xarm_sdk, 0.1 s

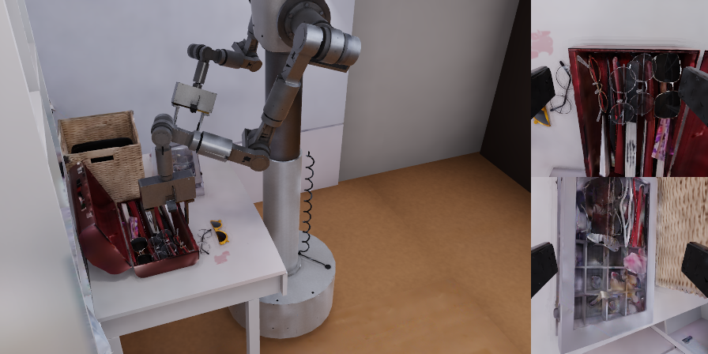R 352 -201 207, 40 35 -85, 91 -5 41, 94. L 492 375 197, 1 1 -100, 100 10 1, 94. Base. Camera 581 1765 1303, -23 -79 -56, -96 28 0
right.set_servo_cartesian([352.0, -201.5, 206.6, 154.4, -20.0, 96.2])
right.set_gripper_position(850)
left.set_servo_cartesian([492.4, 374.7, 197.1, 179.3, -0.3, 95.6])
left.set_gripper_position(849)
base.move(0.0, 0.0, 0.0)

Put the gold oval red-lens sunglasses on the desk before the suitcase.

right.set_servo_cartesian([352.1, -201.4, 206.7, 154.2, -20.0, 96.3])
left.set_servo_cartesian([492.3, 374.6, 197.1, 179.3, -0.3, 95.6])
base.move(8.8, -4.3, -0.1)
